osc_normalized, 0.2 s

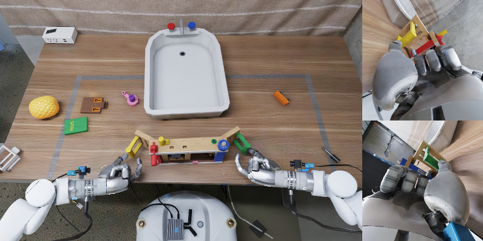R 429 -204 67, 91 41 -9, 41 -91 0, 34, tips -51 -140 234, -47 -182 234, -20 -142 134, 1 -143 131, 21 -149 123. L 416 187 65, 93 -36 -8, -36 -93 1, 34, tips -67 143 220, -66 187 220, -32 149 122, -11 150 120, 9 156 112. Camera 158 9 845, 46 1 -89, -1 -100 -1

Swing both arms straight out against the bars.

[0.004, 0.002, 0.004, 0.005, -0.001, 0.108, 0.24, 0.000, 0.000, 0.000, 0.000, 0.000, 0.000, 0.000, 0.000, 0.000, 0.000, 0.000, 0.000, 0.000, 0.000, 0.000, 0.007, 0.003, 0.000, -0.001, -0.010, -0.110, 0.24, 0.000, 0.000, 0.000, 0.000, 0.000, 0.000, 0.000, 0.000, 0.000, 0.000, 0.000, 0.000, 0.000, 0.000, 0.000]
